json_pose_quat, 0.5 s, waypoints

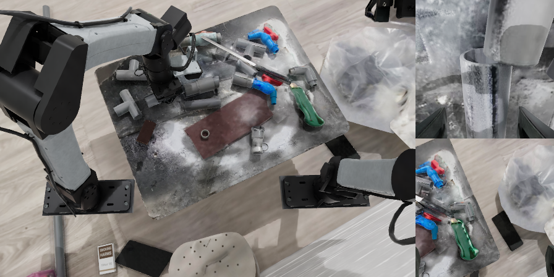R 271 -335 323, 47 -2 -88, -2 -100 1, 98. L 274 107 27, 0 0 -100, -91 -41 0, 57. Camera -90 15 731, 31 -3 -95, -3 -100 2
{"right": {"position": [0.271, -0.335, 0.323], "rotation": [0.008, 0.970, -0.010, 0.242], "gripper": 0.098}, "left": {"position": [0.274, 0.107, 0.027], "rotation": [0.001, -0.841, 0.541, 0.000], "gripper": 0.057}}

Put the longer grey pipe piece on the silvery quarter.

{"left": {"position": [0.270, 0.109, 0.024], "rotation": [0.000, -0.839, 0.544, 0.006], "gripper": 0.017}}
